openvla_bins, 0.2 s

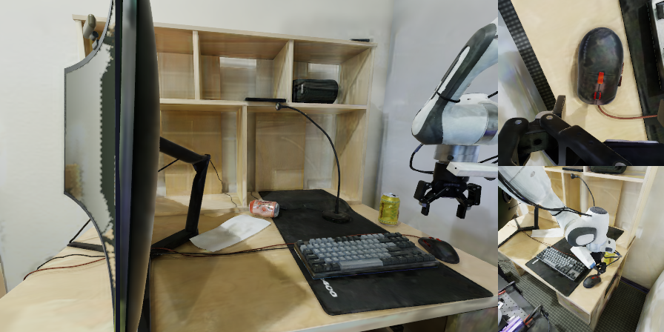R 582 152 602, -1 98 19, -98 -5 20, 88. Camera 355, 1 -99 -16

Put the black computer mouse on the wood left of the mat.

129 130 124 126 127 129 254
